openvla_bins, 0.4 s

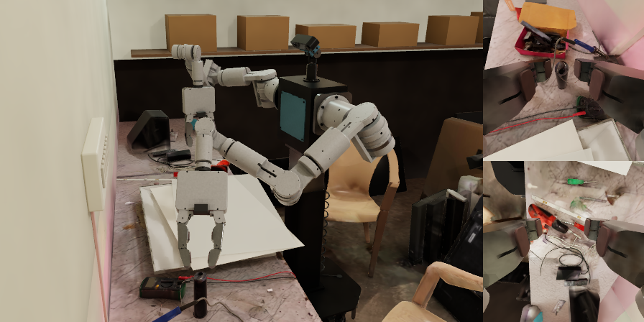R -208 -90 2259, 0 95 33, -93 12 -34, 101. L -120 294 1281, 1 91 -42, -100 0 -2, 60. Base. Camera 876, 0 -94 -34

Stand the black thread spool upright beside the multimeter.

128 128 128 128 128 128 255 129 137 130 128 130 128 152 128 128 128
